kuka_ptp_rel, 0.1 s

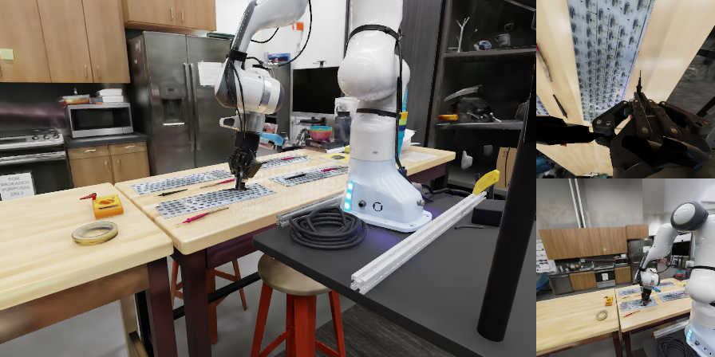R joints 9 5 20 -160 53 165 -117, 324 171 58, -3 25 -97, -100 -7 1, 10. Camera -413 720 358, 71 -64 -29, -67 -74 -1

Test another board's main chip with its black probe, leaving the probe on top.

PTP_REL {A1 -1.44, A2 0.89, A3 -1.30, A4 2.15, A5 -2.30, A6 -5.44, A7 -5.34}
GRIP(0.3)
